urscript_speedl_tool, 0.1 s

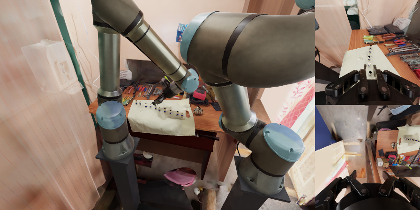R 562 168 693, 11 89 45, -97 -1 26, 88. L -18 534 826, -65 71 27, 38 0 93, 25. Camera 600, 0 56 83, 100 1 0

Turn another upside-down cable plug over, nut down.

speedl(in_tool([0.000, 0.000, 0.000, 0.00, 0.00, 0.00]), a=5) # right
rq_move(0) # right
speedl(in_tool([-0.001, -0.002, 0.012, 0.00, 0.00, 0.00]), a=5) # left
rq_move(185) # left
